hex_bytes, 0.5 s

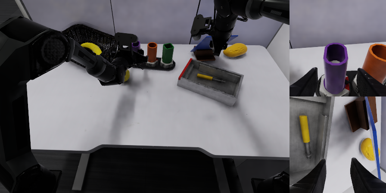R 262 369 539, 22 89 40, 29 -45 84, 31. L -48 434 604, 19 31 93, 98 0 -21, 50. Camera 536, -1 77 63, 100 1 0

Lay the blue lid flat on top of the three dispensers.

7239478196796BE6C7AD27FC8028048008008007F3
